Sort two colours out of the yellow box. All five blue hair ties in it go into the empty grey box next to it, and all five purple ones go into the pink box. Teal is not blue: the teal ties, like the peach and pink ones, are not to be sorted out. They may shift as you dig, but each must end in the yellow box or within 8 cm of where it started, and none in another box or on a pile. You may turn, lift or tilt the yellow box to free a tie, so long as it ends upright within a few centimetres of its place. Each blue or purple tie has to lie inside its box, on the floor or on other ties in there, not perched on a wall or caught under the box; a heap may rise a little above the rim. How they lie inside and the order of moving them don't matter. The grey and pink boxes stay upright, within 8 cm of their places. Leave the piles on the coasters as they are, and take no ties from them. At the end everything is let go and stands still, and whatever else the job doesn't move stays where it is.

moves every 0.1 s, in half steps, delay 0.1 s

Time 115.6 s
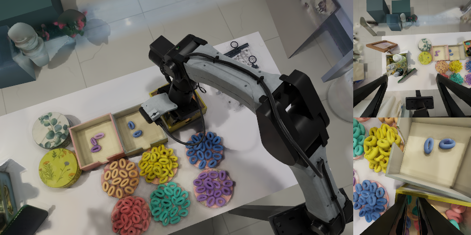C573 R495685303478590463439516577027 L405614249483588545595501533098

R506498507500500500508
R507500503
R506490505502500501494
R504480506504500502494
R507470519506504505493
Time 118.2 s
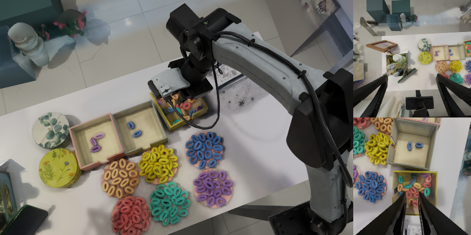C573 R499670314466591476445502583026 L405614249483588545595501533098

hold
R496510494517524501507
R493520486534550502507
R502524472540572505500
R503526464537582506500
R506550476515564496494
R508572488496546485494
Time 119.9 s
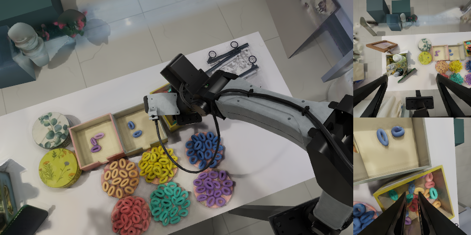C573 R496683311464592515482477596024 L405614249483588545595501533098

R497504501
hold
hold
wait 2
R493502501
R488502503502496501500
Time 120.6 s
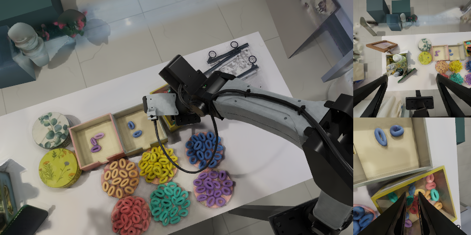C573 R495683311465592515483477596024 L405614249483588545595501533098

R489502504
R496502500
hold
hold
R500504500
R499510502499498497500
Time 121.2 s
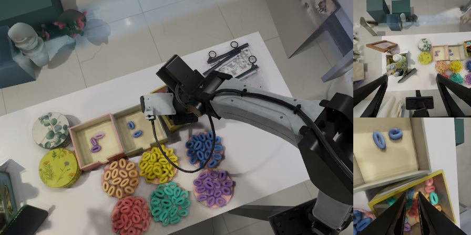C573 R494683312464592516482477596024 L405614249483588545595501533098

R499514502
R500516500
R503512499497498497500
R500510500
R500508500
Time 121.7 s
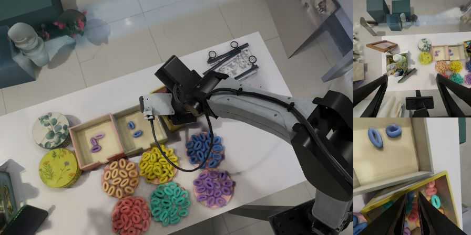C573 R493686312465592515482478596024 L405614249483588545595501533098

R503508497
R503506497
R503506497
R503506497
R503506497
R503506497
R503506497
R503506497
R503504497
R503504497
R503504497
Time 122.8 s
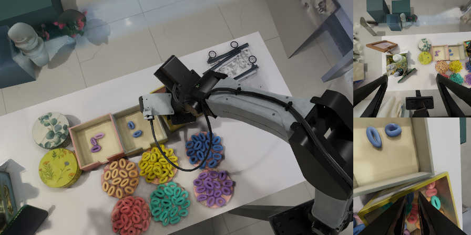C573 R493686312465593515481478596024 L405614249483588545595501533098

R503504497
R503504499
R503504499
R503504499
R503506497
R504510495497500497500
R504510495
R504510495
R504508495
R504510495
R504510495497500497495
R504510495497500497495
R503510497499500497494
R503508499499500497494
R502498501503502499494
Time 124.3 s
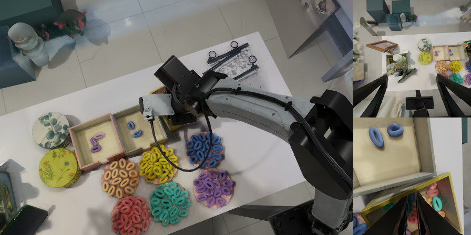C573 R493686312465593513480479596015 L405614249483588545595501533098

R500486504504502502495
R505474502505502502495
R509460500506502505495
R519436497511502509495
R527412494514502513495
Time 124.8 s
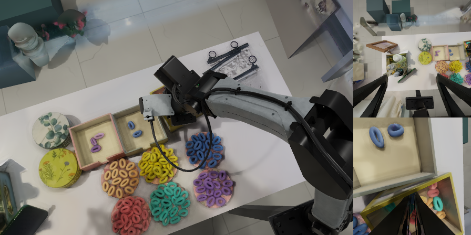C573 R494686311465593513480480596011 L405614249483588545595501533098

R529400500499526502507
R525394507483548490500
R518400523478570481500
R509410535479582478500
R515436531480586471500
